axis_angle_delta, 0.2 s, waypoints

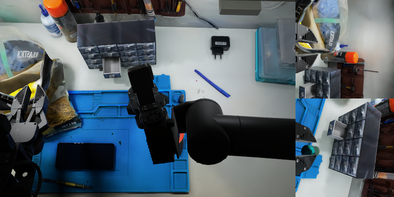R 423 58 119, 65 23 -73, 33 -94 0, 27. L 372 309 208, 92 12 -38, 13 -99 0, 24. Camera 157 10 867, 30 4 -95, 5 -100 -3

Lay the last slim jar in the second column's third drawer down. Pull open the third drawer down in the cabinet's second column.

right position: 0.7 3.4 -0.2; rotation: 0.29 -0.89 -0.35 4.4; gripper: 1.6
left position: 0.0 0.0 0.1; rotation: 0.45 -0.28 -0.85 0.2; gripper: 2.4
